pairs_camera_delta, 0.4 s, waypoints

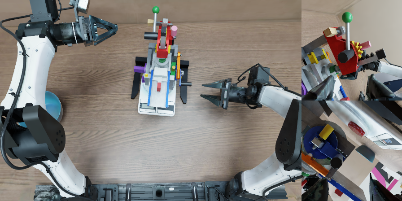R 201 -37 735, -90 -17 39, -4 95 31, 38. L -112 -209 582, 96 -18 24, 26 12 -96, 34. Camera 792, -1 -35 -94

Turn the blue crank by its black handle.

R: position x=+13 y=-12 z=-23 rotation rx=+1.3 ry=-1.3 rz=+0.7 grip=+1 | L: position x=+0 y=+0 z=+0 rotation rx=+0.1 ry=+0.1 rz=+0.0 grip=+1
